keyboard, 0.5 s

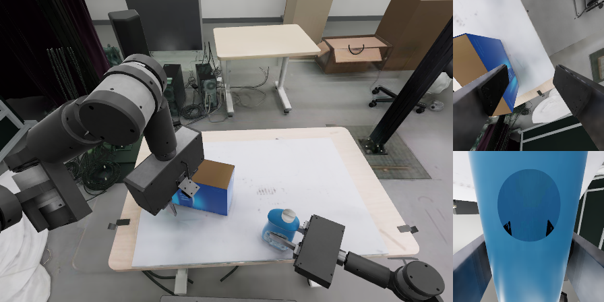R 148 616 247, -84 19 51, -52 1 -85, 42. L -107 443 247, 0 100 -1, -51 -1 -86, 54. Base. Head 2 48. Camera 696, 0 75 67, 100 0 0

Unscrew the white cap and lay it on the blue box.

R> a33 r14 k1 q3 x11
